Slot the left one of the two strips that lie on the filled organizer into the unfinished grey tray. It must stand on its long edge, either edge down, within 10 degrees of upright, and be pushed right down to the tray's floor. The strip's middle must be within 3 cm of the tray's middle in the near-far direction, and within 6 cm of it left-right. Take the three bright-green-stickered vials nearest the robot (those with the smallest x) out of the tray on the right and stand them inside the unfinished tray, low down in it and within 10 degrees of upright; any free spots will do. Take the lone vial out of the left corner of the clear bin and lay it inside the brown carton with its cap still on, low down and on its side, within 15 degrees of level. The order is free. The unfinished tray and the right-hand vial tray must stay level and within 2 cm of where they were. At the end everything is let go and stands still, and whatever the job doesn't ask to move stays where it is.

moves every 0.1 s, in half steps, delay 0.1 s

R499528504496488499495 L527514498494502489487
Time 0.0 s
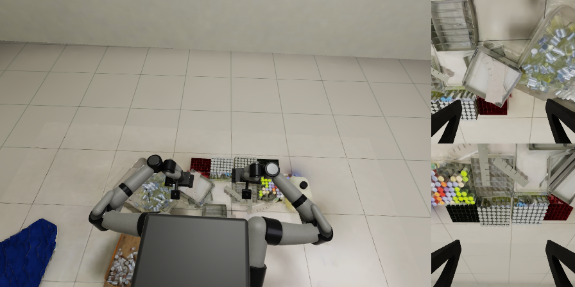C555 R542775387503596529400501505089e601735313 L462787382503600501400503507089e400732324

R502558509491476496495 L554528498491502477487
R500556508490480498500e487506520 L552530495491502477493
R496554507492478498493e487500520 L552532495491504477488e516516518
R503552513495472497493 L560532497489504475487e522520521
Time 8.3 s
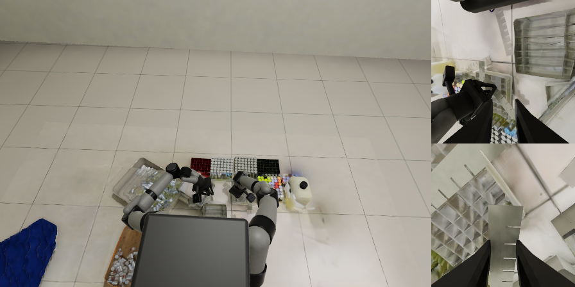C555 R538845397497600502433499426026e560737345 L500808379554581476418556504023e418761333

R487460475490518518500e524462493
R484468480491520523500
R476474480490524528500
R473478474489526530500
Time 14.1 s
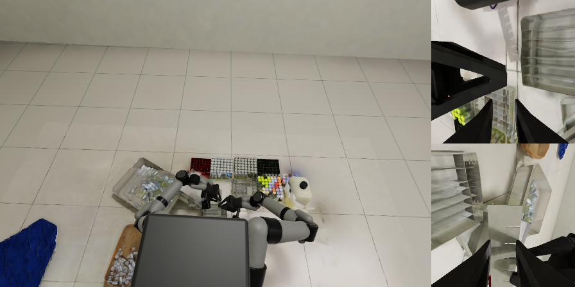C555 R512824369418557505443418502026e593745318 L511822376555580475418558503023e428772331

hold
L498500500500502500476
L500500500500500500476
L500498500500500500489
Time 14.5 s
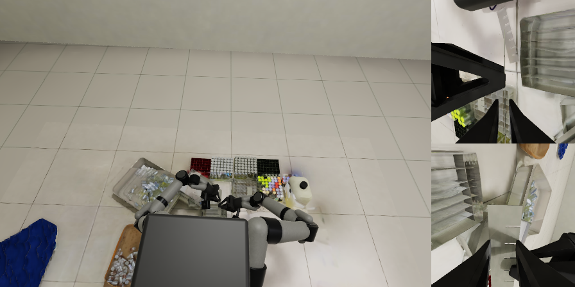C555 R512824369418557505443418502026e593745318 L511822376555580475418558504000e428772332

hold
hold
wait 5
R500500500500500500515
R500500500500500500515
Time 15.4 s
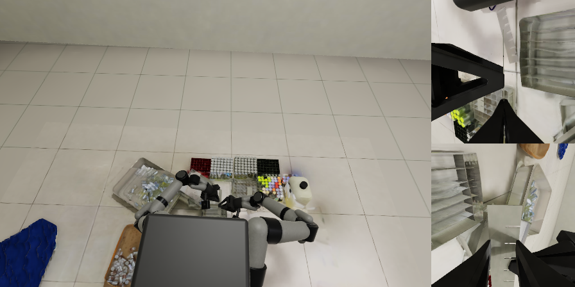C555 R512824369418557505443418502030e593745318 L511822376555580475418558504000e428772332

R500500500500500500510
hold
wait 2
R527486500
R551470501
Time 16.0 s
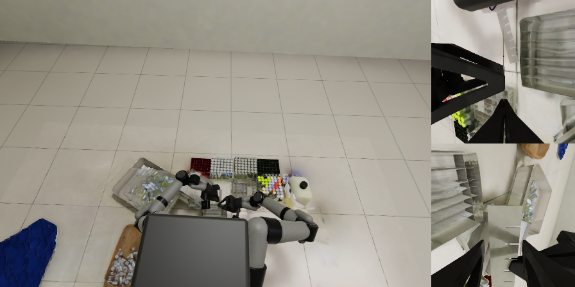C555 R512824368418558504443418503039e594744317 L511822376555580475418558504000e428772332

R571460505
R549466511e519482478
R545480518503504488500e517484479 L498512491500498516500
R557494521504506474500 L494526482503498533500
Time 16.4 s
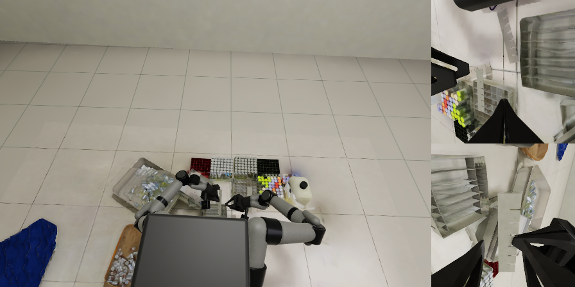C555 R523818370420560506440420502039e598738313 L511823376553581476417555502000e428772332

R569502523504508464500 L492532474503500542500
R573502539509510461500 L488532481503498542500
R564502543511510461500 L485532482505500542500
R565508539509510461500 L488530481505500542500
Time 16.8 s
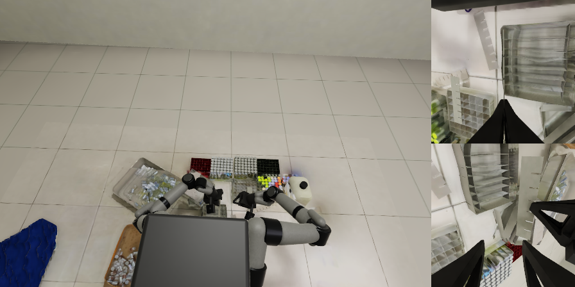C555 R537820374439579511421439504039e599732312 L510829371528593477404529502000e428770333

R565506539507510461500 L490530481503500542500e512468529
R566504543509510461500 L495528485503500540500e518462537
R566504543508510463496 L490544500506498530500
R567506539508510463500 L491562504506498520500
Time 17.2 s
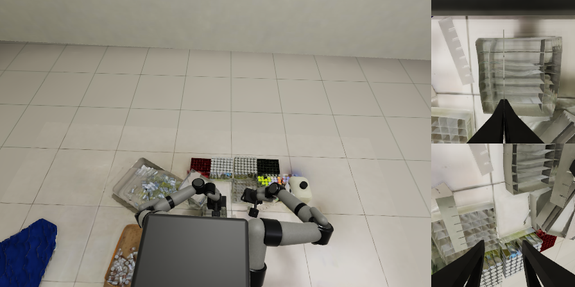C555 R549822380463592517408462507038e600728312 L509835367504598479400505502000e430766336

R544504530507508477500 L493550496502500511500e518492512
R544506530507508477500 L499526487e507480516
R560510536507510467500 L501496506
R565516541509510459500 L500492516
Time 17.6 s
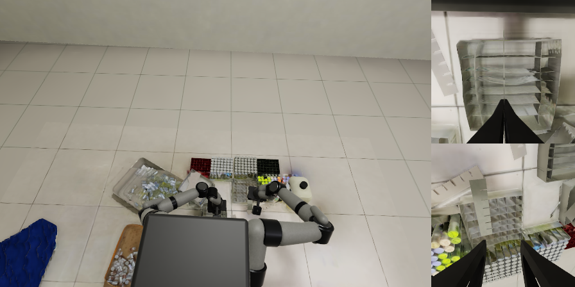C555 R559824384484596521402481511036e599728313 L507842366499598480400499502000e433765338

R556518541509510461500e495522513
R547536537505506477500e493536515 Le501478513
R539546535504504493500 Le503476515
R533546528 L497500505
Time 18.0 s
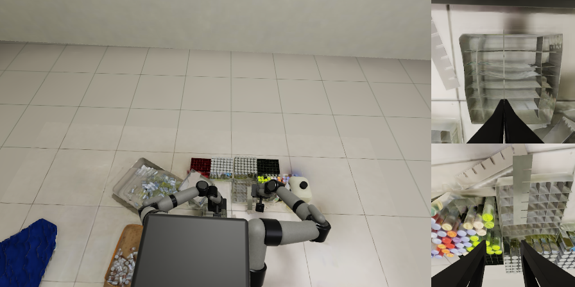C555 R570831391504597525401500515036e598731315 L508842365499598479400499502000e433763340

R513522517 L499500506
R504518517
R506522518
R511526517 Le502482511
